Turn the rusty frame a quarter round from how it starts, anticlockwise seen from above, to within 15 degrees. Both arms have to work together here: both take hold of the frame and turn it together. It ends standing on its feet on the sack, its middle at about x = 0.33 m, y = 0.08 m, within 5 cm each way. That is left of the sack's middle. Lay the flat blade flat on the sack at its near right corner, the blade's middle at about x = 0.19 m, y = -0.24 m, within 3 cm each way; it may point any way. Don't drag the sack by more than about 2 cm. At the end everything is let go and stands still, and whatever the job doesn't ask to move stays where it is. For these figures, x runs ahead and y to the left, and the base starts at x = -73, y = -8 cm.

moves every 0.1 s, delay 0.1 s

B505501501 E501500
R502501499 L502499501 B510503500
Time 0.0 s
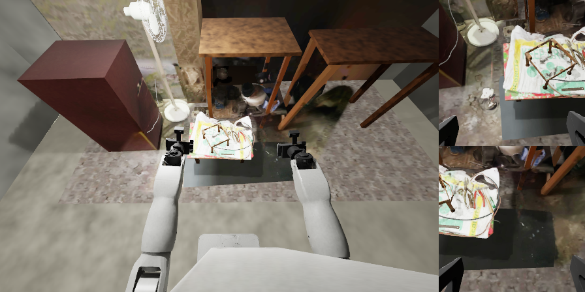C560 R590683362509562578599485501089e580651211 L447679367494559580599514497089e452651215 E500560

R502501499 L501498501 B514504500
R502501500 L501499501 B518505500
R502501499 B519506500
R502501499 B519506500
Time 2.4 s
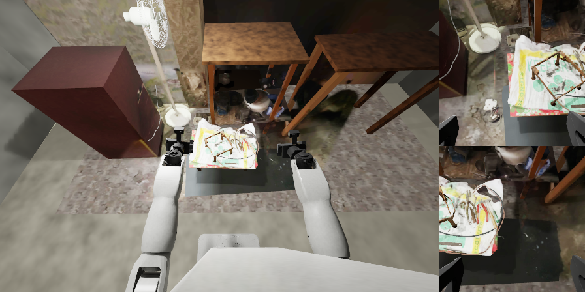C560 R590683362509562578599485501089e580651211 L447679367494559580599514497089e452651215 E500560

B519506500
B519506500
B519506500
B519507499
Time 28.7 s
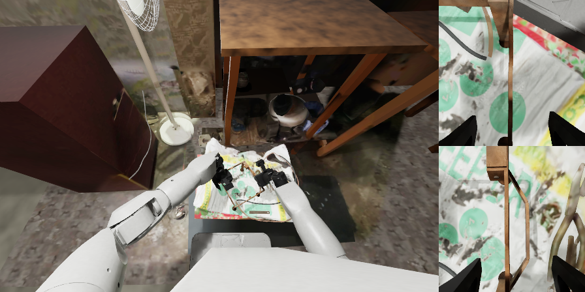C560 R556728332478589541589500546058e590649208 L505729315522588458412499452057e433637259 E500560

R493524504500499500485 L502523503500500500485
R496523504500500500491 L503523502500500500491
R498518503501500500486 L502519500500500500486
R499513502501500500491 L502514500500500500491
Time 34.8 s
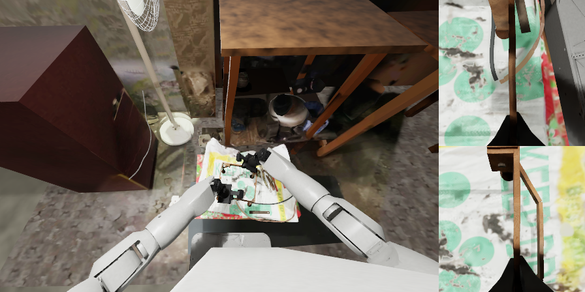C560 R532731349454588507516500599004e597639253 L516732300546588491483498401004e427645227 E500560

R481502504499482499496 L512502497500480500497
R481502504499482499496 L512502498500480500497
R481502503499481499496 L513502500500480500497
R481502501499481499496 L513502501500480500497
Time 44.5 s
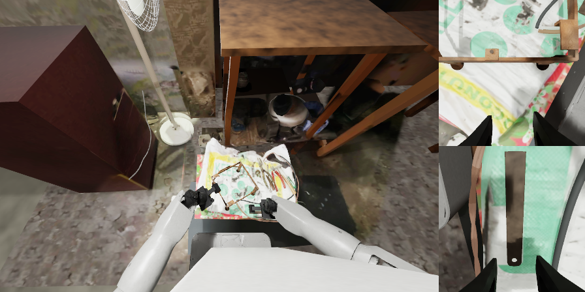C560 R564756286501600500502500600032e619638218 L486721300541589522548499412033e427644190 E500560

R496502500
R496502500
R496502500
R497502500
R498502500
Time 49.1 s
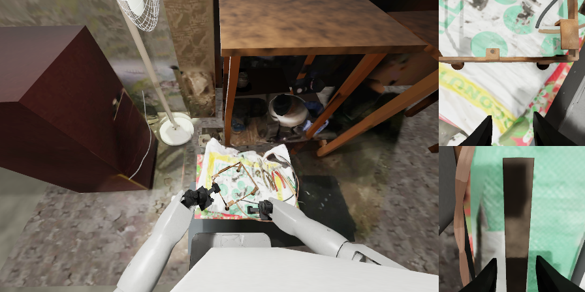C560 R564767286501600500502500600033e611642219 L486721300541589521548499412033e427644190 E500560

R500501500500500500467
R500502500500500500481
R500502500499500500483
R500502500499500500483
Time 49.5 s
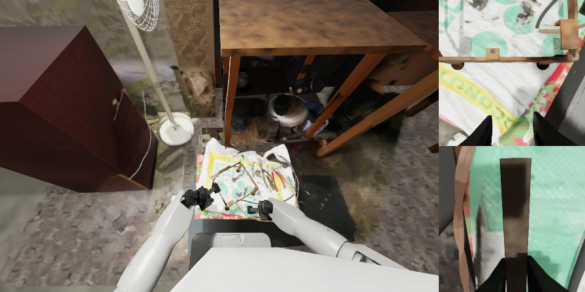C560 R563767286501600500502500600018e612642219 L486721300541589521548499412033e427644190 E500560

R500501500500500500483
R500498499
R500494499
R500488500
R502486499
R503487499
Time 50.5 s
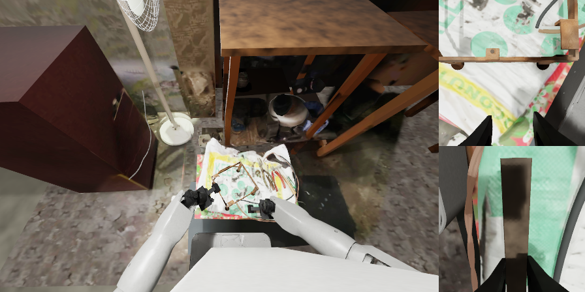C560 R563760286500600500501500600018e617640218 L486721300541589521548499412033e427644190 E500560

R501502499
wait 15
R508501502
R516501504
R529502506500499500490
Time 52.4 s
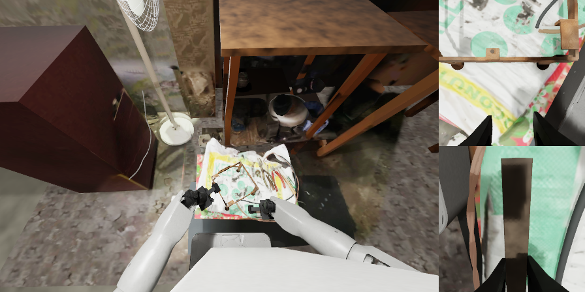C560 R564760286500600500501500600018e617639218 L486721300541589521548499412033e427644190 E500560

R538502509
R536502508500499499490
R537502508
R536502509500498500490
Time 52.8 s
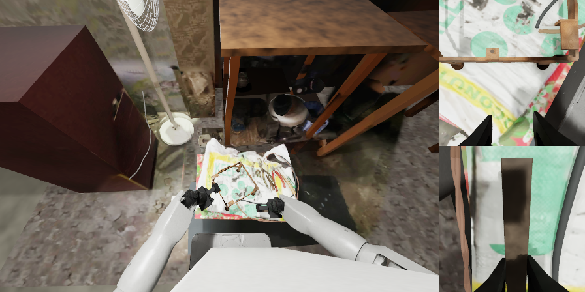C560 R577760288501600499500501600018e623636218 L486721300541589521548499412033e427644190 E500560

R533501510
R535500511
R539501511500499500490
R535501510
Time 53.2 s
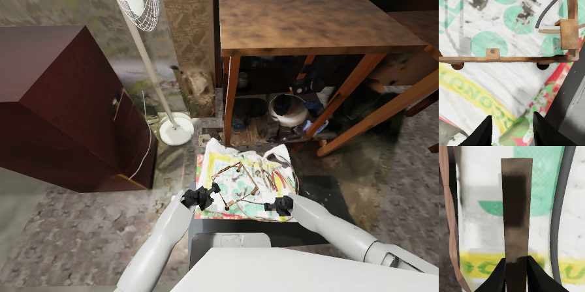C560 R588760290500600499497501600018e627633219 L486721300541589521548499412033e427644190 E500560

R535506511501499499490
R534512511
R523515508
R508515505
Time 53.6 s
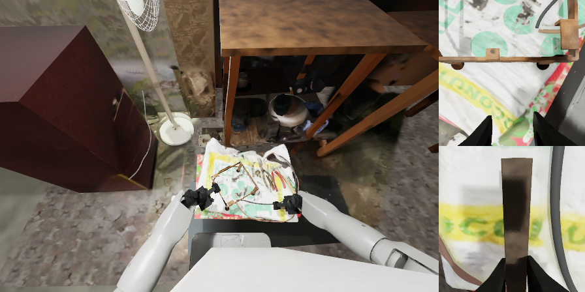C560 R603762292502600499496501600018e630632221 L486721300541589521548499412033e427644190 E500560

R495513504
R492511504
R495507504
R499506503
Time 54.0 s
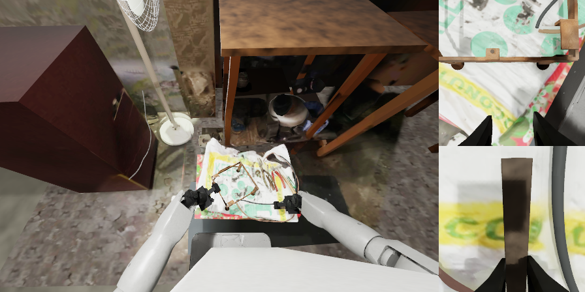C560 R603766293501600499497501600018e627633222 L486721300541589521548499412033e427644190 E500560

R499504502500499500514
R500502503500499500513
R499501502501499500512
R500501502
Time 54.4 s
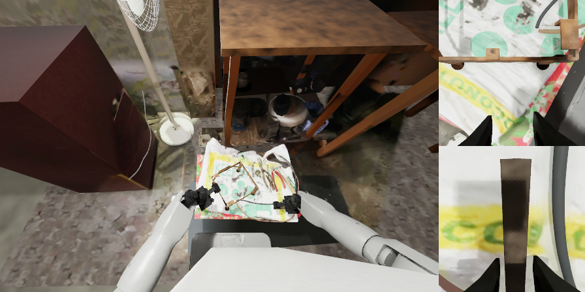C560 R603767293501600499497501600028e627633223 L486721300541589521548499412033e427644190 E500560

R500494501
R499487501
R501475501
R503468499
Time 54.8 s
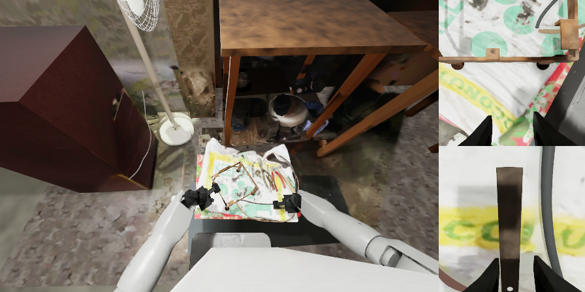C560 R601763294501600500495500600029e629632222 L486721300541589521548499412033e427644190 E500560

R504463499
R505462500
R504470500
R503479499
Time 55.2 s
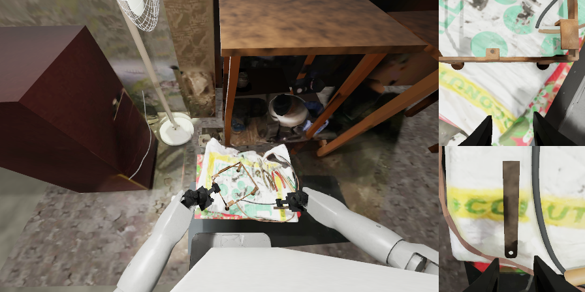C560 R602749294501600500495500600029e638625219 L486721300541589521548499412033e427644190 E500560

R502490499
R499498498
R498502498
R499502498
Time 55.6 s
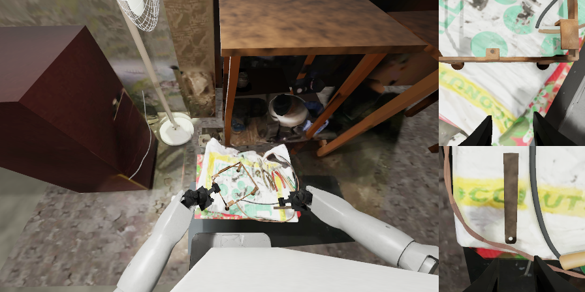C560 R603744294502600500495500600029e641622218 L486721300541589521548499412033e427644190 E500560

R499502498
R499502498
hold
hold
hold
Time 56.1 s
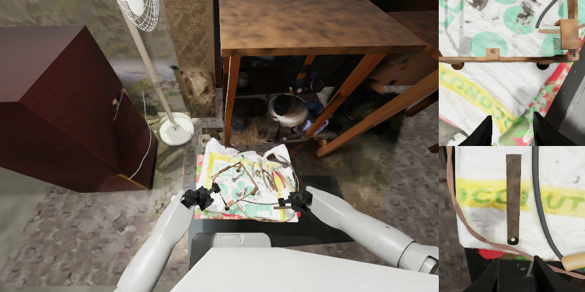C560 R603745294501600500495500600029e641622218 L486721300541589521548499412033e427644190 E500560

hold
hold
hold
hold
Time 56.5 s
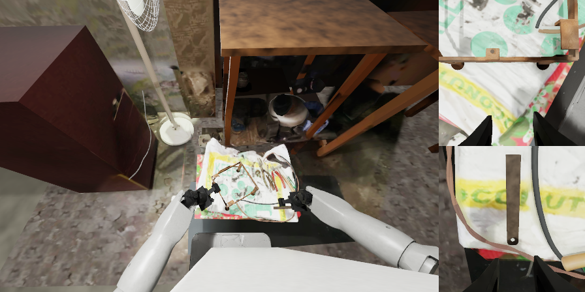C560 R603744294501600500495500600029e641622218 L486721300541589521548499412033e427644190 E500560

hold
hold
hold
hold
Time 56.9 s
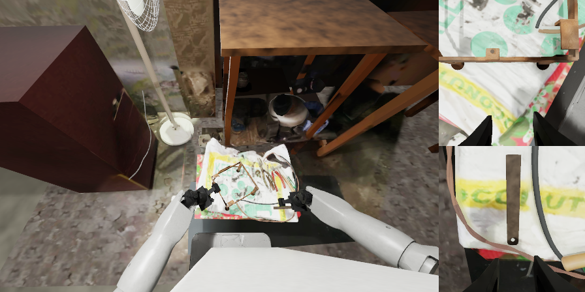C560 R603744294501600500495500600029e641622218 L486721300541589521548499412033e427644190 E500560

hold
hold
hold
hold
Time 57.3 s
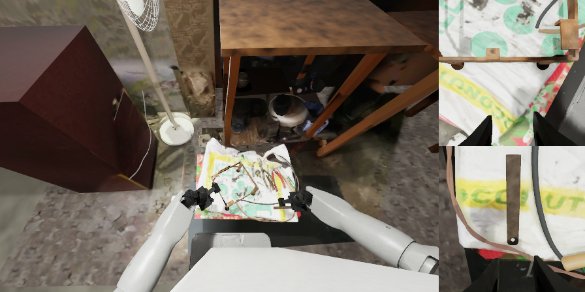C560 R603744294501600500495500600029e641622218 L486721300541589521548499412033e427644190 E500560

hold
hold
hold
hold
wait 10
done
